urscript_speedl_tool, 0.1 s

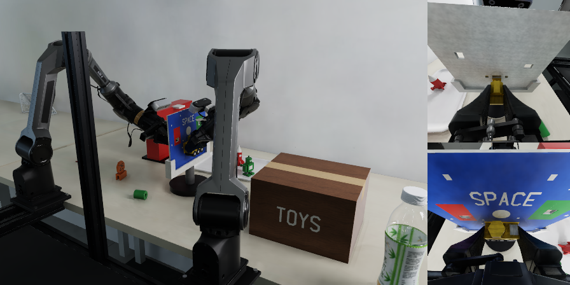R -55 345 1024, -64 68 35, 48 0 88, 62. L -113 345 1057, 81 38 -45, -49 1 -87, 25. Camera 491, 0 31 95, 100 0 0

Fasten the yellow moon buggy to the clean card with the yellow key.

speedl(in_tool([-0.003, -0.005, -0.007, 0.00, 0.00, 0.00]), a=5) # right
rq_move(203) # right
speedl(in_tool([-0.001, 0.002, 0.005, 0.00, 0.00, 0.00]), a=5) # left
rq_move(255) # left
